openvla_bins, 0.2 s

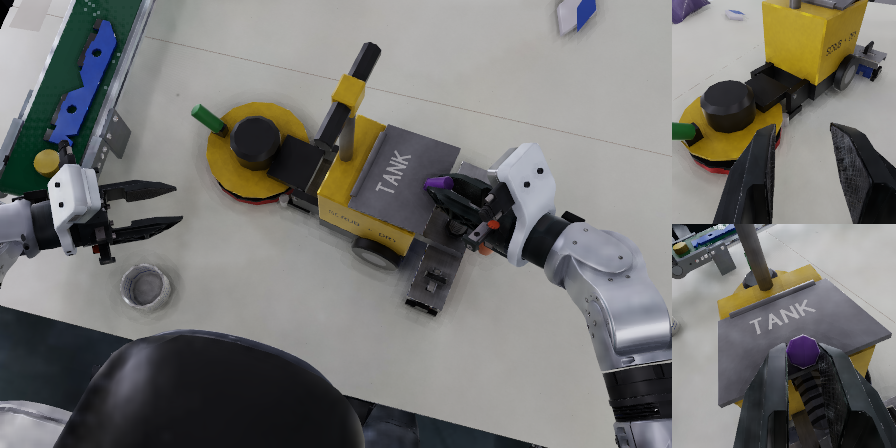R 107 -36 633, -71 -46 53, 69 -61 40, 15. L -177 -20 666, 93 -18 33, 28 92 -28, 30. Camera 761, 0 -28 -96

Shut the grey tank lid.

130 132 138 117 109 145 27 128 128 128 128 128 128 94
